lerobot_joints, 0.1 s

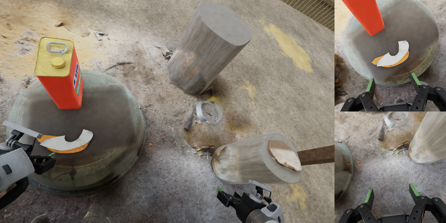R joints -3 -63 -8 -158 -3 125 -3, 351 -368 400, 50 1 -87, -5 -100 -4, 88. L joints 5 -62 7 -158 2 125 14, 352 367 401, 49 0 -87, -6 -100 -3, 88. Camera 292 112 1028, 48 -21 -85, 16 -93 32
{"right_j1.pos": -3.1, "right_j2.pos": -63.1, "right_j3.pos": -8.2, "right_j4.pos": -157.9, "right_j5.pos": -3.0, "right_j6.pos": 124.8, "right_j7.pos": -3.3, "right_grip.pos": 100, "left_j1.pos": 4.8, "left_j2.pos": -61.8, "left_j3.pos": 7.3, "left_j4.pos": -157.6, "left_j5.pos": 1.6, "left_j6.pos": 125.0, "left_j7.pos": 13.9, "left_grip.pos": 100}

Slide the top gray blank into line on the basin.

{"right_j1.pos": -5.9, "right_j2.pos": -61.0, "right_j3.pos": -6.9, "right_j4.pos": -154.5, "right_j5.pos": -3.7, "right_j6.pos": 125.3, "right_j7.pos": 0.0, "right_grip.pos": 100, "left_j1.pos": 1.4, "left_j2.pos": -56.3, "left_j3.pos": 10.1, "left_j4.pos": -155.2, "left_j5.pos": 1.5, "left_j6.pos": 123.9, "left_j7.pos": 19.7, "left_grip.pos": 91}
